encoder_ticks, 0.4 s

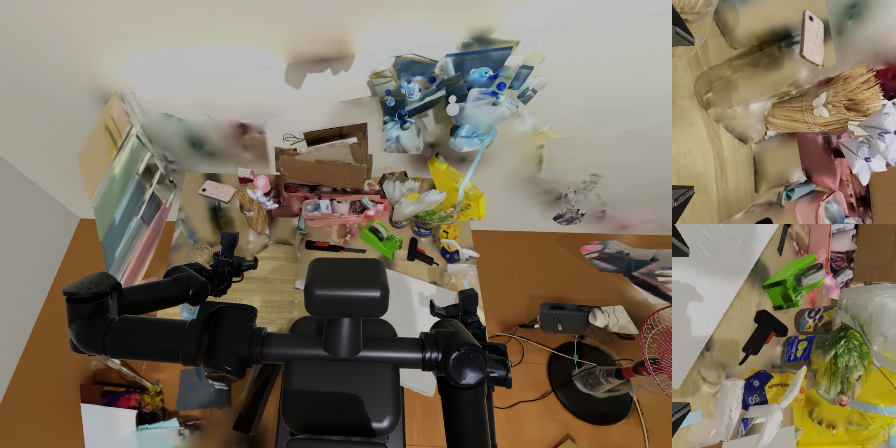R joints 56 -9 -25 -136 -11 24 26, 251 -335 141, 80 20 -57, 24 -97 0, 107. L joints 9 96 -38 -129 86 3 36, 361 364 169, 67 1 -74, -11 -99 -12, 106. Camera -130 -4 1318, 48 3 -88, 4 -100 -2
2684,1945,1769,503,1926,2322,2348,107,2148,3137,1618,579,3031,2086,2458,106

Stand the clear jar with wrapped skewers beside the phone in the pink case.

2684,1945,1769,503,1926,2322,2348,107,2222,3173,1553,611,3132,1796,2541,107
